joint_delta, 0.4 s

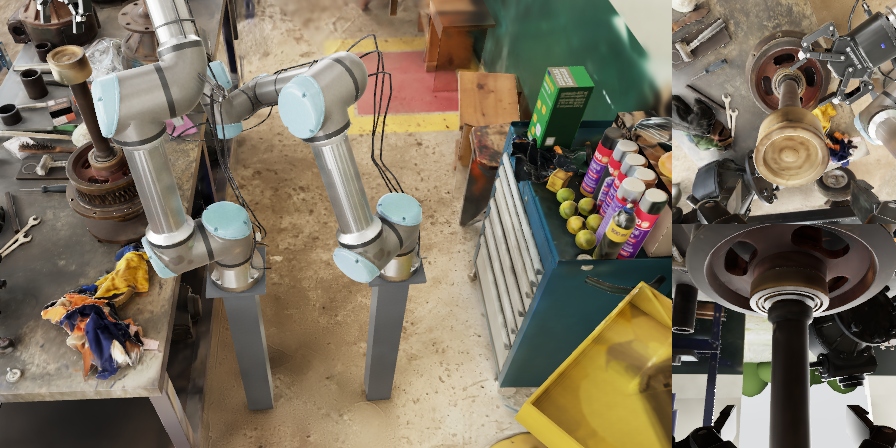R joints 136 -68 101 -188 -39 -19, 231 505 375, -16 95 -26, -99 -17 0, 88. L joints 112 -83 33 -26 -73 -130, 235 540 624, -32 19 -93, -50 -86 0, 88. Camera -1021 39 1317, 67 -6 -74, -9 -100 1

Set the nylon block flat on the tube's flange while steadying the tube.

R496493505505504497500
